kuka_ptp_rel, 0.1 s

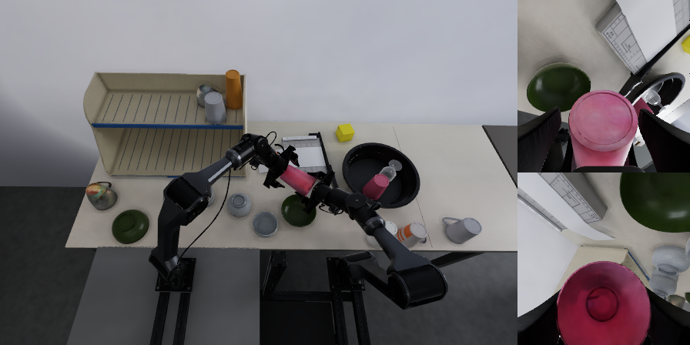R joints 14 62 -26 73 22 64, 264 -154 197, 67 49 -56, -73 54 -42, 74. L joints -40 113 -97 -27 56 -77, 304 -95 201, 5 -55 -84, 71 -57 41, 86. Camera -181 33 1017, 52 -2 -86, -1 -100 2

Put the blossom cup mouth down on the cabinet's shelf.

R: GRIP(33.0)
L: PTP_REL {A1 -0.01, A2 0.26, A3 -0.16, A4 0.01, A5 0.17, A6 0.27}
L: GRIP(81.0)
